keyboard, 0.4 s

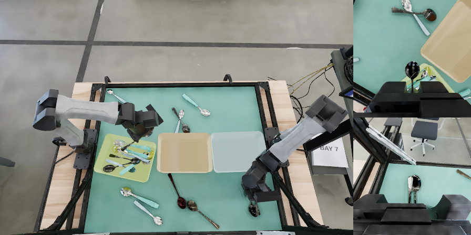R 330 1006 85, 6 75 -66, -100 0 -10, 50. L -188 907 312, 11 99 11, 60 2 -80, 3. Camera 1019, -1 91 42, 100 1 0

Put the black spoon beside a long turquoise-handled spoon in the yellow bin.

R> x1 L> a20 f5 s30 e16 x3
